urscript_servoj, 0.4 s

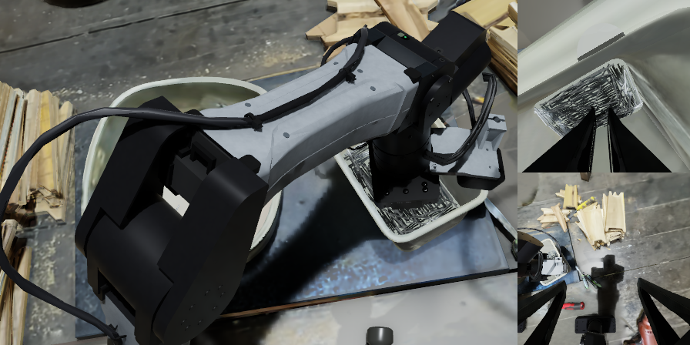R joints -13 75 95 -82 -7 -12, 272 -268 316, 48 2 -88, 2 -100 -1, 98. L joints -41 118 88 -59 4 46, 291 -35 47, -2 -7 -100, -100 -6 3, 18. Camera 0 0 719, 42 19 -89, 7 -98 -17
servoj([-0.2192, 1.3092, 1.6573, -1.4330, -0.1246, -0.2023]) # right
rq_move(0) # right
servoj([-0.7084, 2.0555, 1.5368, -1.0219, 0.0708, 0.7997]) # left
rq_move(207) # left

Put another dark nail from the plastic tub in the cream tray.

servoj([-0.7130, 2.0442, 1.5398, -1.0211, 0.0581, 0.7939]) # left
